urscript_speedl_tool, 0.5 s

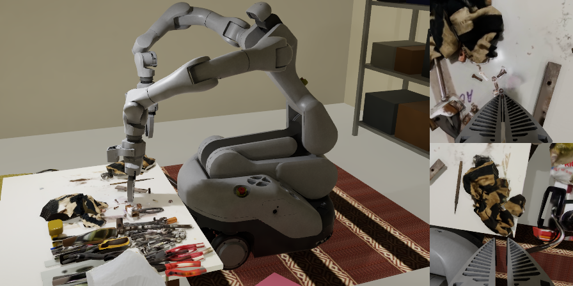R -297 701 2037, 0 100 0, -49 0 87, 21. L -323 828 1650, -10 99 0, -1 0 100, 3. Base. Camera 844, 0 34 94, 100 0 0

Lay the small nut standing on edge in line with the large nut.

speedl(in_tool([0.000, 0.000, 0.000, 0.00, 0.00, 0.00]), a=5) # right
rq_move(207) # right
speedl(in_tool([0.001, -0.001, -0.045, 0.01, 0.00, 0.00]), a=5) # left
rq_move(255) # left
set_base([0.000, 0.000, 0.000])
